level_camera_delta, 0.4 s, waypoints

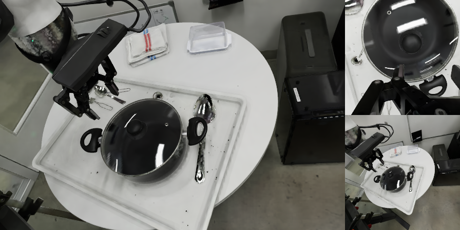R -258 349 307, 0 100 -2, -51 -2 -86, 68. Camera 615, -23 79 56, 96 27 0

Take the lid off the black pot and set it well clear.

R519585507502498500501
